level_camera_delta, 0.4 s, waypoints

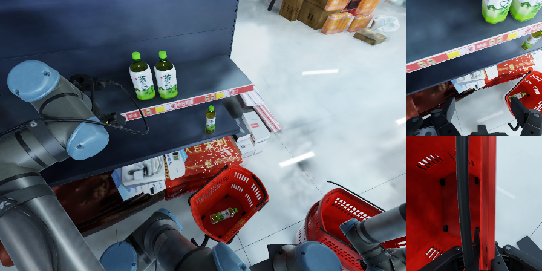R 779 1063 112, 7 99 8, -61 11 -78, 7. L -304 493 429, -1 89 45, 100 -1 3, 88. Camera 1517, 2 78 63, 100 -3 0

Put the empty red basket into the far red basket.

R493558492504500497493
